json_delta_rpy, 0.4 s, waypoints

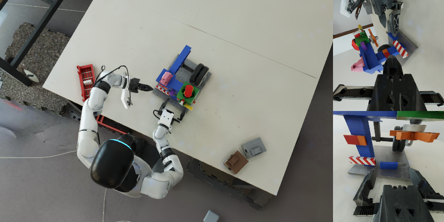R 369 -66 32, 99 -6 -12, -6 -100 1, 83. L 373 62 92, 29 -86 -41, 7 45 -89, 0. Camera 27 -169 1398, 21 9 -97, 41 -91 0

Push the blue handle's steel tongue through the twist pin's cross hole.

{"right": {"position": {"x": 26.4, "y": -2.5, "z": -4.3}, "rotation": {"roll": 0.3, "pitch": 0.3, "yaw": 0.1}, "grip": 1.00}, "left": {"position": {"x": 0.0, "y": -0.1, "z": 0.0}, "rotation": {"roll": 0.0, "pitch": 0.1, "yaw": -0.1}}}
